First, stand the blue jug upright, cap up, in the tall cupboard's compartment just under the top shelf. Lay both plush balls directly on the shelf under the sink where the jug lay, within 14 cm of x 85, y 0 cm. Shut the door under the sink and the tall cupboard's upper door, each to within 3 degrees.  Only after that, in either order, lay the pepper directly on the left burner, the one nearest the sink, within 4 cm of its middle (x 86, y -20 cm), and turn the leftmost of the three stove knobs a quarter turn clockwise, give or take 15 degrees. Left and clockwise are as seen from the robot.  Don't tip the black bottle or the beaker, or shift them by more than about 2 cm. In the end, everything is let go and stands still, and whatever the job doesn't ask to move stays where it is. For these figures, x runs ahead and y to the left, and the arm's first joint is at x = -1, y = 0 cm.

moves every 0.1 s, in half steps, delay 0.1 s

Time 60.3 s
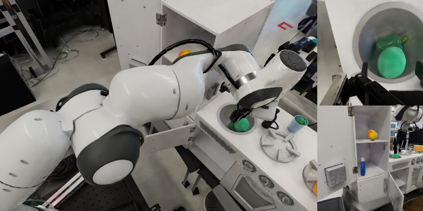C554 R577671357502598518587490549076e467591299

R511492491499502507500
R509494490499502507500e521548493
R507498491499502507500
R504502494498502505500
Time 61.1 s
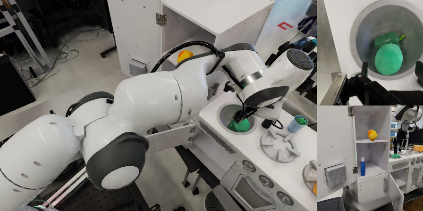C554 R579670357500599517586492550076e469596299

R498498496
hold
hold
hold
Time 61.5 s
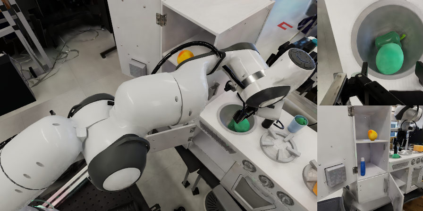C554 R579670356499599517587493548076e470598298

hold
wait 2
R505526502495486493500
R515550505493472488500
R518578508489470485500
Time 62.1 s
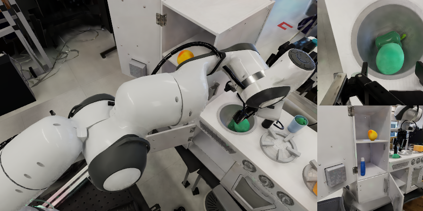C554 R579671356498599516586493550076e470599299

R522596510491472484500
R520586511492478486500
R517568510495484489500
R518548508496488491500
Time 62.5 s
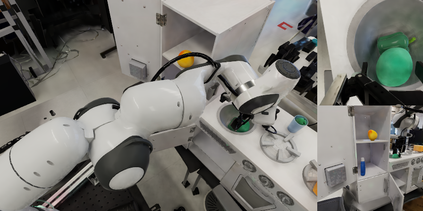C554 R580683357500599513580492559076e471604300

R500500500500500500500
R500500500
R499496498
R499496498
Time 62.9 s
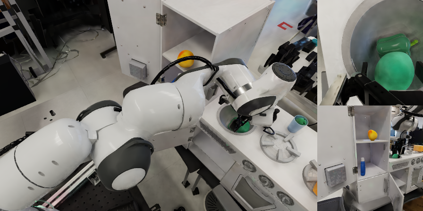C554 R580686358501599513580492559076e471606301

R504500500
R509504501
R512510502500500500495
R513518501499500498495
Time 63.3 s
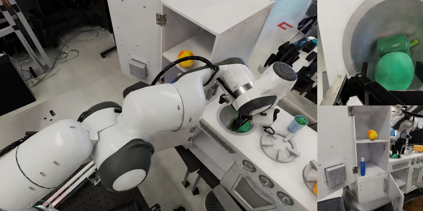C554 R580685358500599513580492559075e471608300

R513522501
R512518502
R511514500
R510512498
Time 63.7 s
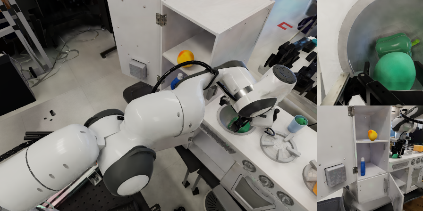C554 R581688358500599513580492559070e472614300

R509508496
R507506497
R506502500
hold
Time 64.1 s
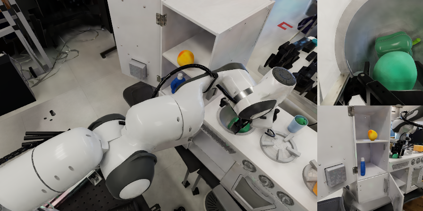C554 R582690358500599513580492559070e473618299

R503498501500498500460
R502498499500498500460
R501500497500500500460
R501500497500500500460
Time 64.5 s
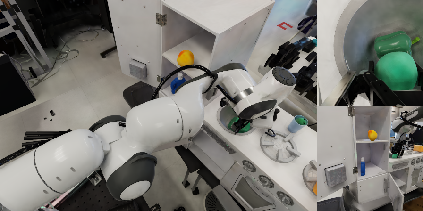C554 R582690358501599513580491559053e473620299

R502502499500500500460
R500502500500500500460
R500500500500500500460
R500500500500500500460
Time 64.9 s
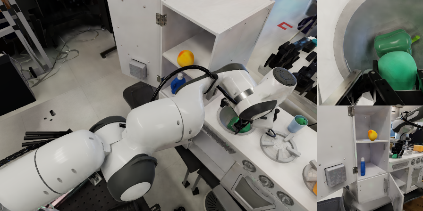C554 R582690358501599513580491559047e473620299

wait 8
R498480501
R496462502
R490436498
R487438495
R480420489e480362508
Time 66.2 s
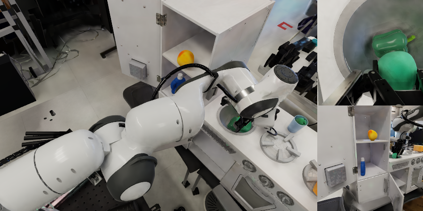C554 R583686358502599514580490559047e473618299

R462398477e462314507
R446374464
R449400465497496503490
R453436465495496504490
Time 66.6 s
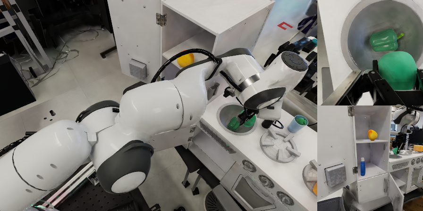C554 R582672358503599515581489558047e471603299

R462476472495498504490
R473502477
R483510481
R490506482
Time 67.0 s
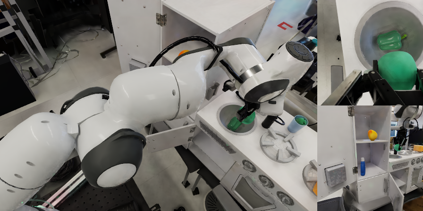C554 R578666356500599514581491558047e468592299

R488502486
R484508487
R485516489
R488522492
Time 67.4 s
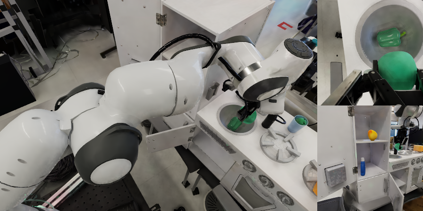C554 R578664355502599513580490559047e466589299

R494520496
R498512501
R502504506
R503498507
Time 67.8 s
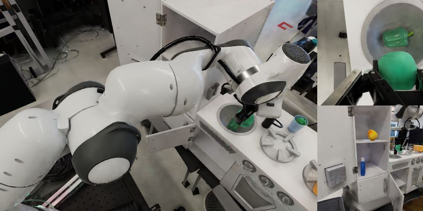C554 R576667353500599512580493559047e466588299

R503496507
R505496507
R504496505
R505498502
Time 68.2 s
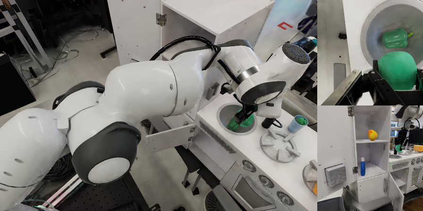C554 R576667354500599513580492559047e466588299

R505498502
hold
hold
R502504499
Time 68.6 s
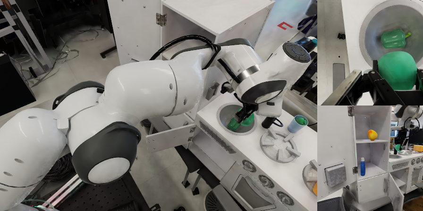C554 R576666354501599513580492559047e466588299

R502506499
R502506499
R502506499
hold
hold
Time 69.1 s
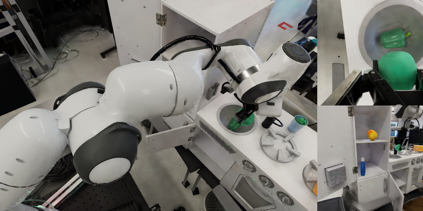C554 R577667354501599513580492559046e466589299

hold
hold
hold
hold
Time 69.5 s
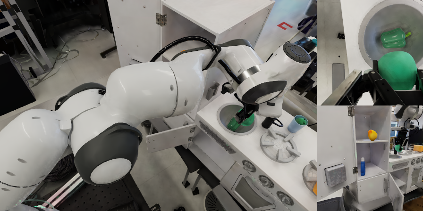C554 R577667354501599513580492559046e466589299

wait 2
R482500492512498497490
R471500488516496498490
R444502476530494494490
R439496473524494496490
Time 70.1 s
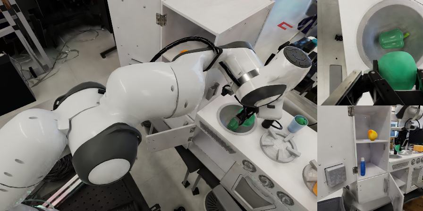C554 R577668354502598517580488559046e466587298

R410490466533492495490
R390486464538490493490
R398488469532492493490
R386490461534490492490
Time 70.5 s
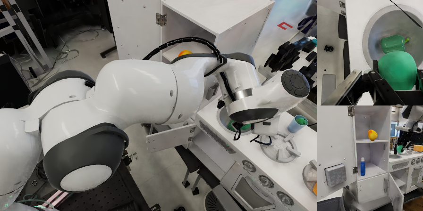C554 R573668351504594534577476559046e461575292

R378490458537490491490
R397492467529492492490
R392500458530490488490
R389504457532488482490
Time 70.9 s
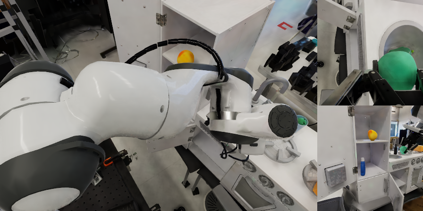C554 R562668347504586551574463556046e455564284

R386522461530482474490
R388540456526480468490
R404558462514476460490
R419572471505476455490
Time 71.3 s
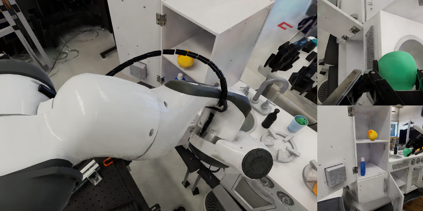C554 R552672344508573568564444553046e452558277

R434580482495474452490
R445586488491474452490
R456592492486474452490
R462598492486474452490
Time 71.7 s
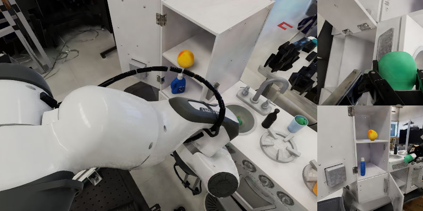C554 R545682343517568571542430557046e453559274

R466600490486474452490
R469602489486474452490
R471602488486474452490
R475600491486476452490
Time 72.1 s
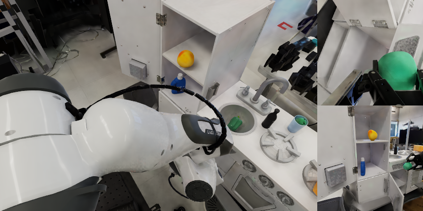C554 R542695344525564572516424563046e458564275

R483596496486476452490
R489592505486476452490
R500584511486476452490
R508580514486476450490
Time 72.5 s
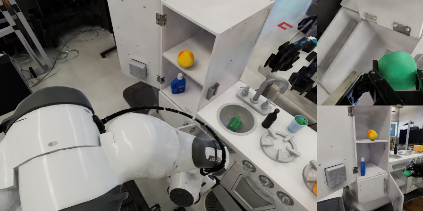C554 R540708344534560573490425566046e464571275

R518574518486478450490
R524570527484478450490
R529564533484480450490
R532562536484480450490
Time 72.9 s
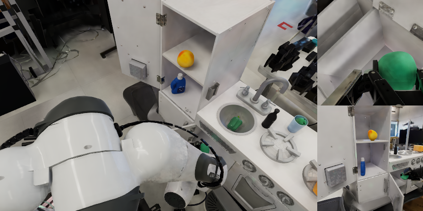C554 R546716347542552574466434567046e469580278

R535560537484480450490
R537562537484480450490
R537562537484482450490
R538564538484482450490
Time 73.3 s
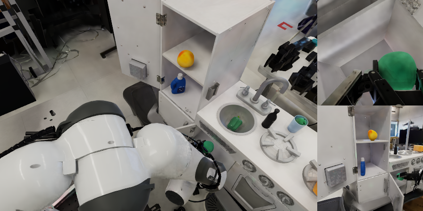C554 R553722353549544575445449566046e473590283

R536566539484482450490
R537566541484482450490
R539566551484484457490
R542566560486486462490e491604571
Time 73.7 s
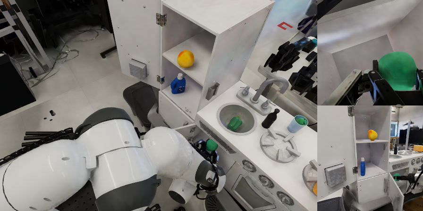C554 R561727358555533577430469564046e475602288

R540562564488488470490e484602576
R535560574490490480490
R530556578492490490490
R528550568492494497490
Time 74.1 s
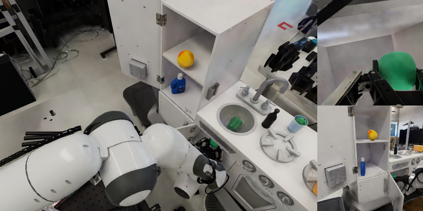C554 R569733367556527578423482561046e474615296

R528550551492496501490e478582540
R522546536493498503490e479568533
R514546529492498506490
R506546526492500506490
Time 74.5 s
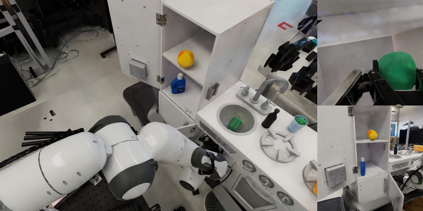C554 R574736375556525579421485560046e472625301

R504544520492500508490
R502542514492500508490
R500542511492500508490
R498540512492500506490
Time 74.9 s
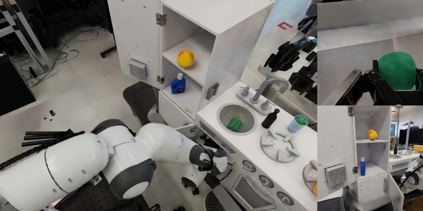C554 R577738378556525579421485560046e470631302

R496538510492500506490
R492536506492500508490
R490536502492500508490
R488532498492500508490
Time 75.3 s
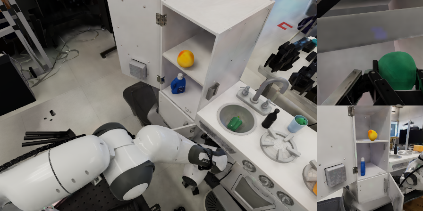C554 R578740380556525579422485560046e470635302

R488530496492498508490
R486528497492498508526
R486526497492498506526
R484526498490498506526
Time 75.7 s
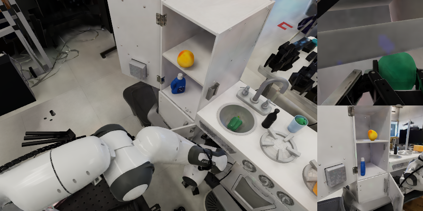C554 R578740380556525579422484560050e469637302

R485522500492498506519
R487516501493498505510
R494508500
R497504499
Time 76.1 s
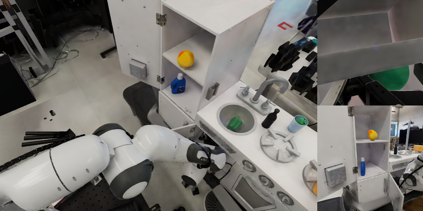C554 R577743380555529578422485561073e469637303

hold
hold
hold
hold
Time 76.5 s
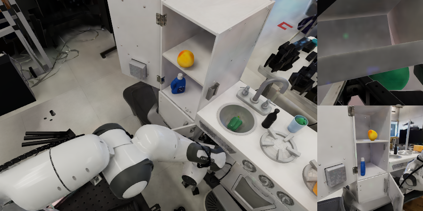C554 R576744380554530578422485560073e468637303

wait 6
R486490476
R468482455
R450468436502500504500
R434452426500500506500
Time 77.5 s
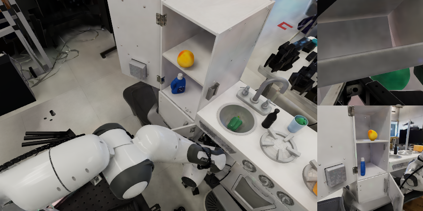C554 R575744377554530578422484560073e469635303

R434444436499500507500
R414424434497500519500
R394406432494498528500e490306496
R374390427494498537510e476286490
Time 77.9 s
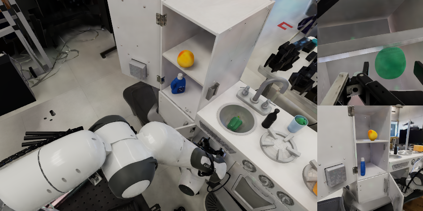C554 R570741367553534578423480561073e472621301

R396406442497498529510
R390402433494500533507
R384398436492500534500
R374386438490500539500
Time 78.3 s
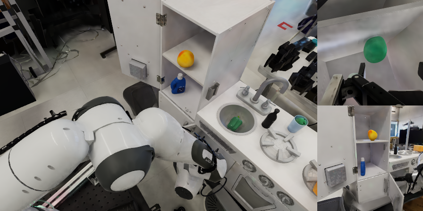C554 R559730360546544577427470561083e470600299

R400402453494500526500
R403384471494498522500
R401376485492496518500
R399364507491492515500
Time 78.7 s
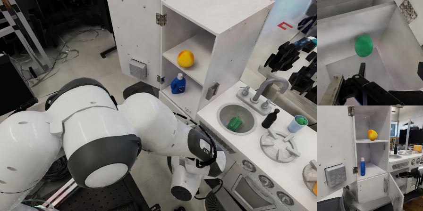C554 R548717354539552576431463562082e464583296

R402348526489492511500
R421382524492494508500
R425382529493494503500
R427384533492492501500
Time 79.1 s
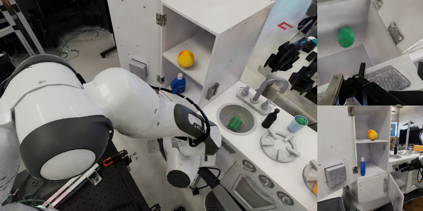C554 R540700358534558574430463561082e454567295

R425374538492490501500
R423360545492490501500
R422350548493490499500
R423350545492490497500
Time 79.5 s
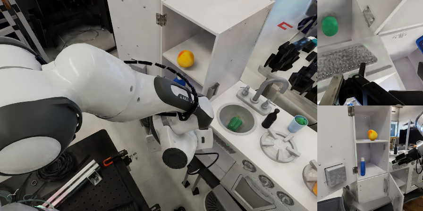C554 R534683366530561573427466559082e443558293

R424352542493490494500
R428356541494492492500
R432358539497492488500
R434360538499494487500
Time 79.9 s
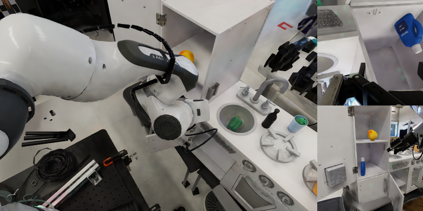C554 R527661375530562572423471557082e431549289

R438362539500494485500
R440362538499494483500
R443364539499494481500
R444364538500494480500
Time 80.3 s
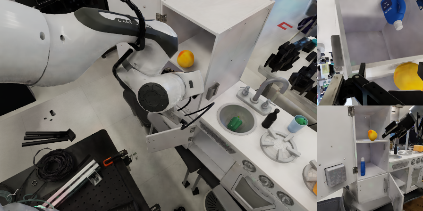C554 R522639383534559573419479554082e421544285

R454408524501496487500
R464450508500498494500
R476488495
R483508490
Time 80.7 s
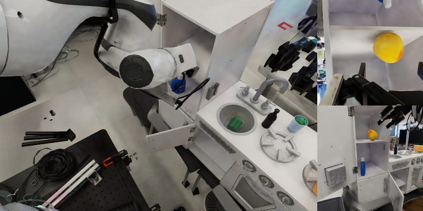C554 R518624389537556574416486553082e415541281

R483514490
R483512490
R484508492
R487502495
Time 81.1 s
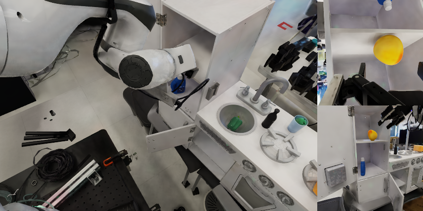C554 R518625388537557573416486553082e414541281

R490496498
R491494499
R496494500
hold
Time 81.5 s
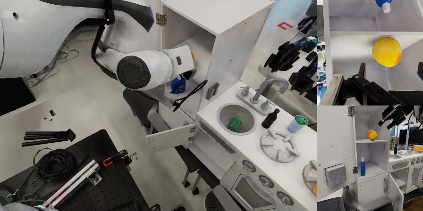C554 R516625387537557573416486553082e413541280

hold
hold
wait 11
R511516521
R520530542
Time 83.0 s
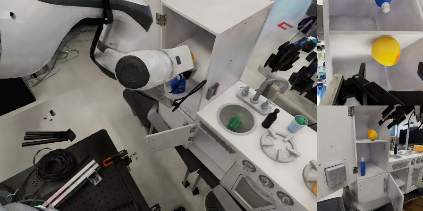C554 R516625387537557573416486553082e414541280

R530542561
R539548577
R544550584
R548550584
